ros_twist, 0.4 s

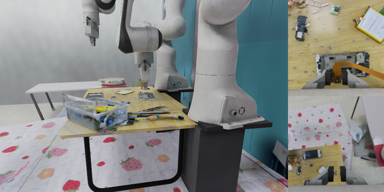R 413 -319 265, -1 0 -100, -9 -100 0, 12. L 155 -74 52, -4 2 -100, -14 -99 -2, 19. Camera 297 720 198, -16 -96 -23, -99 17 0

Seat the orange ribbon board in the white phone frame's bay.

right_twist: {linear: {x: 0.000, y: 0.000, z: 0.000}, angular: {x: 0.00, y: 0.00, z: 0.00}}
right_gripper: {position: 0.015}
left_twist: {linear: {x: 0.000, y: 0.047, z: -0.026}, angular: {x: 0.00, y: 0.00, z: -0.01}}
left_gripper: {position: 0.016}
